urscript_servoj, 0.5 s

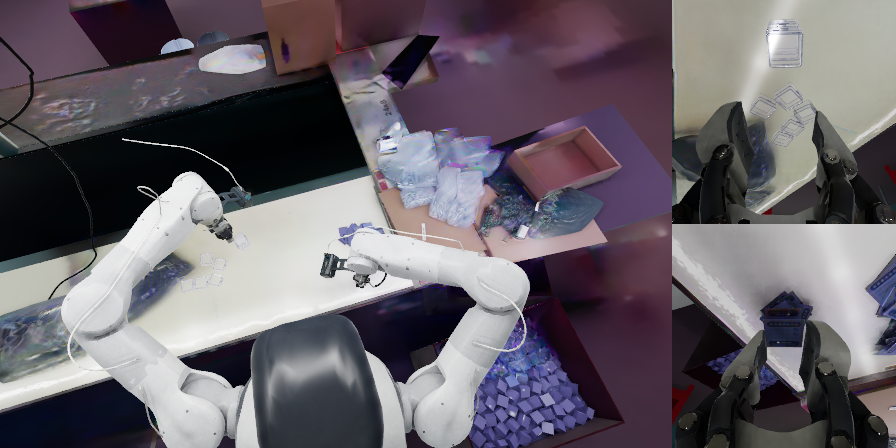R joints 33 -62 -40 -111 19 -7 66, 345 -116 42, 0 0 -100, 97 -25 0, 29. L joints -33 -47 41 -83 -24 -22 -76, 464 294 140, -1 0 -100, -74 -67 0, 52. Camera 59 -48 1128, 40 1 -92, -2 -100 -2
servoj([0.5746, -1.0806, -0.6910, -1.9370, 0.3271, -0.1140, 1.1455]) # right
rq_move(197) # right
servoj([-0.5735, -0.8216, 0.7165, -1.4506, -0.4254, -0.3780, -1.3291]) # left
rq_move(150) # left

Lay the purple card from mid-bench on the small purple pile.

servoj([0.5462, -1.0869, -0.7057, -1.9365, 0.3035, -0.1003, 1.1197]) # right
rq_move(168) # right
